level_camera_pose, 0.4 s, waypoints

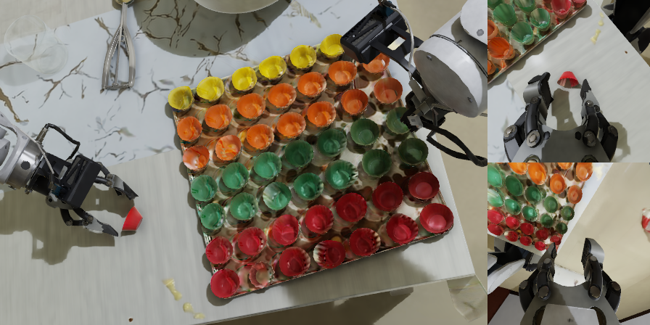R 39 722 295, -17 97 20, 77 0 64, 51. L -433 842 217, 69 64 -35, -45 1 -89, 52. Camera 874, -25 92 31, 96 27 0
R510681324483597520577500564051 L392711304569564465455501411052

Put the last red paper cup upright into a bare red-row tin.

R510681324483597520577500564052 L392713304568564465454500411047
